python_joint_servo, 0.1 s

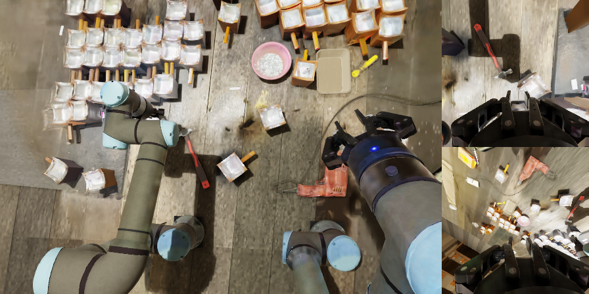R joints 91 -108 62 -80 -91 -31, 378 -172 689, 57 0 -82, -43 85 -31, 35. L joints 86 -87 105 -108 -91 0, 501 399 199, -1 0 -100, 7 100 0, 36. Camera 294 0 1180, 8 13 -99, 1 -99 -13
right.servo_j([1.581, -1.889, 1.089, -1.397, -1.583, -0.542])
right.gripper.move(0.035)
left.servo_j([1.495, -1.518, 1.833, -1.888, -1.582, 0.005])
left.gripper.move(0.036)

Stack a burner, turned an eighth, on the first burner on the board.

left.servo_j([1.233, -1.607, 1.941, -1.913, -1.579, 0.025])
left.gripper.move(0.035)
